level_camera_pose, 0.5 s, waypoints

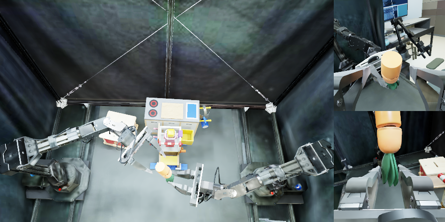R 37 915 171, -97 14 21, 24 15 96, 26. L -16 829 207, 78 13 -61, -62 12 -77, 61. Camera 1245, 2 90 44, 100 -2 0
R509729293403514521524515596026 L496707302578513439438512423061

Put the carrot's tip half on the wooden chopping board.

R508729292403514522524513596000 L500709298581511443442511419061
